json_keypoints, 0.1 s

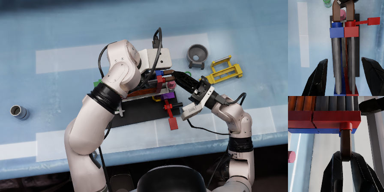R 347 -77 218, 66 75 0, 1 -1 100, 12. L 341 14 246, 3 -25 -97, -100 -10 -1, 47. Camera 86 37 952, 28 -3 -96, -10 -100 0
{"right": {"points": [267.8, -167.7, 217.8, 346.4, -76.9, 202.3, 346.7, -77.3, 234.1]}, "left": {"points": [337.2, 43.7, 362.0, 307.4, 10.8, 245.6, 374.2, 17.2, 246.1]}}

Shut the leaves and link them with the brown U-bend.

{"right": {"points": [267.8, -166.1, 216.9, 346.0, -75.0, 207.3, 346.2, -75.3, 227.3]}, "left": {"points": [337.3, 43.8, 362.3, 307.0, 10.7, 245.8, 374.9, 17.3, 246.3]}}
